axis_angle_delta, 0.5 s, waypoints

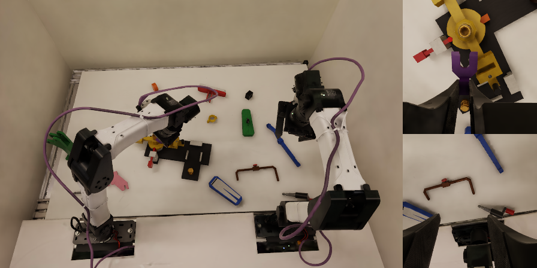R 238 -316 222, 33 -6 -94, -20 -98 -1, 63. L 286 96 130, 33 38 -87, 76 -65 0, 11. Camera -169 -24 945, 51 -1 -86, -4 -100 -1

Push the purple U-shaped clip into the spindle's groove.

right position: 0.0 0.0 0.0; rotation: 0.04 0.74 -0.68 0.1; gripper: 6.3
left position: 0.0 0.2 -2.1; rotation: 0.70 -0.31 -0.65 1.5; gripper: 0.0
